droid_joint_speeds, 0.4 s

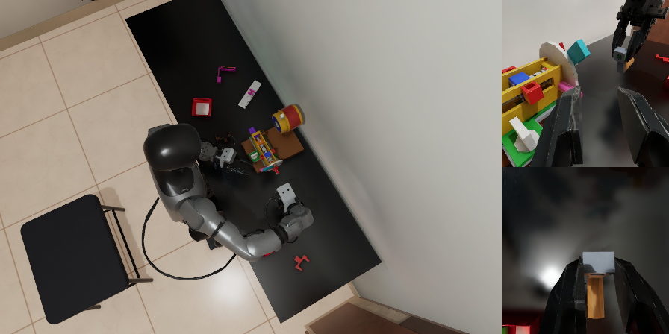R joints -61 -70 63 22 34 -4 71, 283 -183 89, -3 55 -83, 100 3 -2, 22. L joints 3 29 -36 -44 -12 24 1, 219 -32 126, 68 -72 -13, -73 -69 0, 29. Camera 87 -322 1257, 12 25 -96, 90 -44 0

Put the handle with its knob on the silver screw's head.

[-0.04, 0.22, -0.04, 0.18, 0.08, -0.01, 0.03, 1.00, 0.00, 0.00, 0.00, 0.00, 0.00, 0.00, 0.00, 0.64]
